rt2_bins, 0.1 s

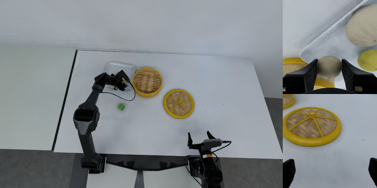R 166 -286 103, 89 3 -46, 9 -99 11, 100. L 504 177 44, 31 -42 -85, 79 62 -1, 45. Camera 55 38 947, 38 1 -92, 3 -100 0

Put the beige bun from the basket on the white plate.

0 128 128 128 128 128 128 0 128 128 127 128 128 128 144
